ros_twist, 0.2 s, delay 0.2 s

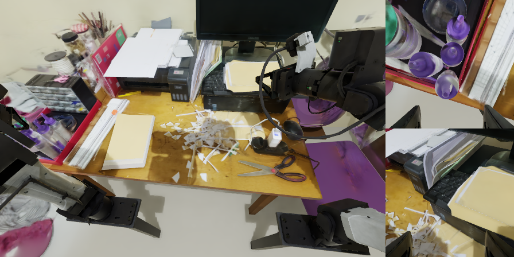R 325 -152 269, 73 56 -39, 58 -81 -8, 63. L 156 559 202, 39 12 -91, 30 -96 0, 52. Camera -83 0 562, 59 10 -80, 10 -99 -5

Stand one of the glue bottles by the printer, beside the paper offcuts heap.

right_twist: {linear: {x: 0.000, y: 0.000, z: 0.000}, angular: {x: 0.03, y: 0.03, z: 0.01}}
right_gripper: {position: 0.064}
left_twist: {linear: {x: 0.001, y: -0.002, z: 0.000}, angular: {x: 0.00, y: -0.01, z: 0.02}}
left_gripper: {position: 0.052}
